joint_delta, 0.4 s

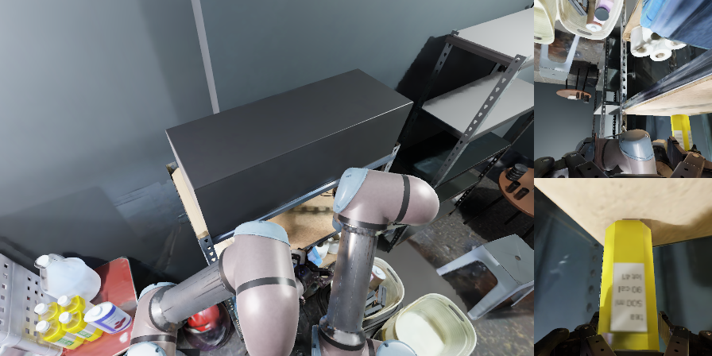R joints 77 -46 109 -222 -72 -6, 773 -272 125, 94 8 -34, -9 100 0, 69. L joints 6 -44 136 -248 -51 -15, 348 -191 82, 69 -65 -31, 69 73 0, 87. Camera -80 -4 989, 66 1 -75, -1 -100 -2

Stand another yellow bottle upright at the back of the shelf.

R493482536489505494499 L500500500500500500501
